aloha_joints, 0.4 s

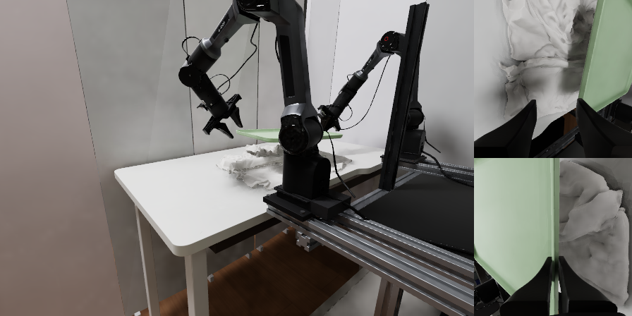R joints -13 99 -46 51 56 -37, 285 -217 119, 9 66 -75, -14 -73 -66, 7. L joints 16 103 -63 -40 72 33, 308 250 165, -1 -64 -77, 1 -77 64, 43. Camera -294 701 279, 76 -59 -27, -61 -79 0
[0.280, 1.790, -1.099, -0.697, 1.261, 0.584, 0.44, -0.225, 1.722, -0.805, 0.885, 0.984, -0.647, 0.07]

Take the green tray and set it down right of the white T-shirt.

[0.330, 1.818, -1.131, -0.666, 1.305, 0.619, 0.50, -0.412, 1.558, -0.615, 0.960, 0.882, -0.610, 0.00]
